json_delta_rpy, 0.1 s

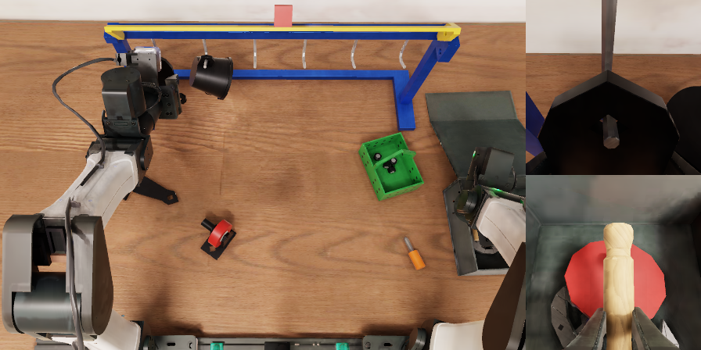R 238 -444 70, 2 -70 -71, -100 -3 0, 16. L 499 228 164, 87 -9 -48, -6 -100 7, 58. Camera 42 35 898, 34 -1 -94, 0 -100 0

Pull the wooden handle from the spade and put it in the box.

{"right": {"grip": 0.03}, "left": {"position": {"x": 2.8, "y": -0.1, "z": -1.5}, "grip": 0.18}}
